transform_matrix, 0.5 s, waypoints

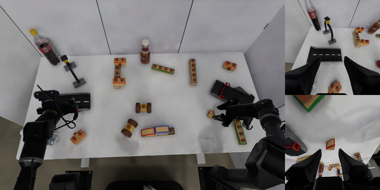R 277 -351 57, 26 42 -87, -84 54 1, 51. L 300 330 182, 73 6 -69, 8 -100 -1, 68. Camera 2 13 852, 43 -1 -90, -2 -100 0
right matrix: -0.469 -0.842 0.265 0.277 -0.729 0.539 0.423 -0.351 -0.499 0.006 -0.867 0.057; gripper: 0.051
left matrix: 0.684 0.076 0.725 0.300 0.049 -0.997 0.059 0.330 0.728 -0.005 -0.686 0.182; gripper: 0.068

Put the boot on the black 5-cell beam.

right matrix: -0.473 -0.841 0.261 0.284 -0.731 0.540 0.418 -0.339 -0.493 0.006 -0.870 0.021; gripper: 0.052
left matrix: 0.684 0.077 0.725 0.299 0.049 -0.997 0.059 0.330 0.727 -0.005 -0.686 0.181
